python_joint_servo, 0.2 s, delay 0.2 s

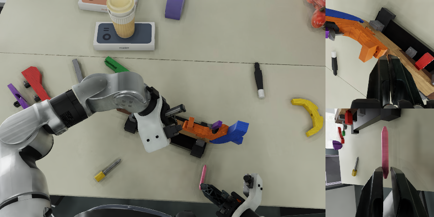R joints 25 -26 -20 -28 104 67 -13, 168 -100 44, 55 69 -47, -10 -51 -86, 7. L joints -76 44 -64 10 4 -28 -61, 283 -12 103, 1 -53 -85, -28 81 -51, 0. Camera 62 -18 683, 41 6 -91, 14 -99 0
right.servo_j([0.431, -0.447, -0.342, -0.487, 1.820, 1.169, -0.232])
right.gripper.move(0.007)
left.servo_j([-1.326, 0.771, -1.120, 0.168, 0.078, -0.495, -1.060])
left.gripper.move(0.000)

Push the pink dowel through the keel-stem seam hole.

right.servo_j([0.406, -0.316, -0.328, -0.463, 1.762, 1.103, -0.152])
right.gripper.move(0.000)
left.servo_j([-1.431, 0.680, -1.195, 0.196, 0.266, -0.531, -1.106])
